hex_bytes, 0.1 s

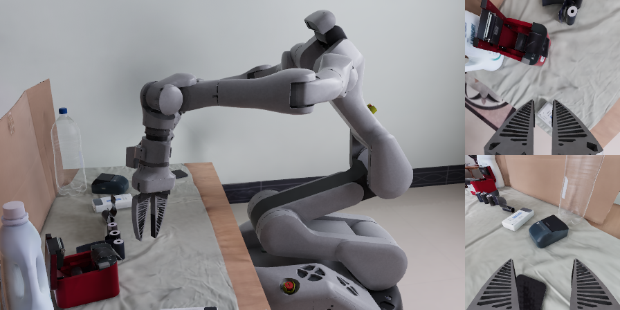R -353 760 2029, -46 62 -63, -79 3 61, 108. L -210 638 1191, -13 98 -13, 71 18 68, 35. Base. Camera 840, 0 34 94, 100 0 0

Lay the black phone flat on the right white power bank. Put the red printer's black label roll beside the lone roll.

800800800800800800160800800800800800800B697F98377E0
